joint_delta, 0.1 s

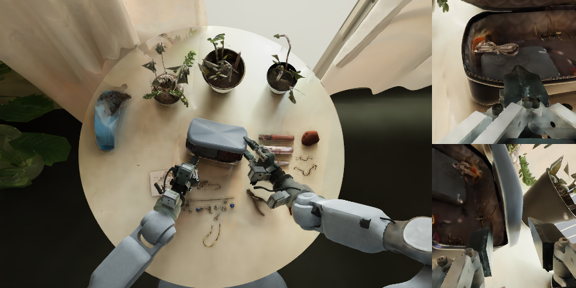R joints 33 54 -113 104 37 3 37, 540 21 92, 64 68 -35, 61 -18 77, 37. L joints 71 -51 -6 -117 -35 21 -19, 497 163 48, 87 -24 -43, -26 -96 0, 0. Camera 269 71 1353, 20 3 -98, 15 -99 0

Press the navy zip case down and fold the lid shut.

R496515484503463460529499 L498506506500495500496500
